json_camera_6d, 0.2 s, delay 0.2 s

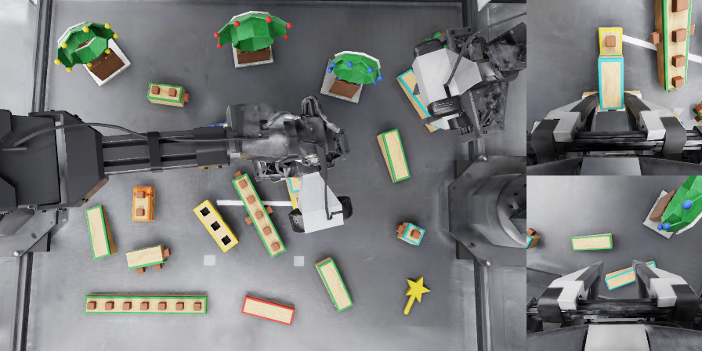R 254 -112 585, -26 16 95, -25 -96 9, 40. L 54 -22 659, -2 10 99, -97 24 -4, 31. Camera 712, 1 -9 -100
{"right": {"position": [0.254, -0.112, 0.585], "rotation": [-0.931, 0.217, -0.294, -0.254, -0.963, 0.093], "gripper": 0.040}, "left": {"position": [0.054, -0.022, 0.659], "rotation": [0.246, 0.965, -0.092, -0.969, 0.243, -0.043], "gripper": 0.031}}

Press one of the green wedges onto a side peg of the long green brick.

{"right": {"position": [0.254, -0.112, 0.585], "rotation": [-0.931, 0.217, -0.294, -0.254, -0.963, 0.093], "gripper": 0.041}, "left": {"position": [0.053, -0.022, 0.657], "rotation": [0.246, 0.965, -0.092, -0.969, 0.243, -0.043], "gripper": 0.000}}
